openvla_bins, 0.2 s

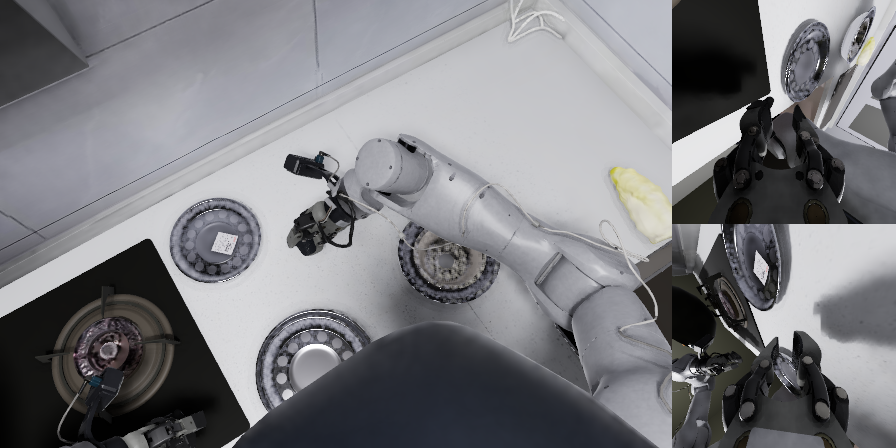R -73 33 933, -66 48 58, 67 5 74, 18. L -211 296 771, 61 -8 79, 60 -61 -52, 24. Camera 938, 0 -38 -93

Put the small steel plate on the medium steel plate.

116 117 133 127 131 136 40 128 128 128 128 128 128 51
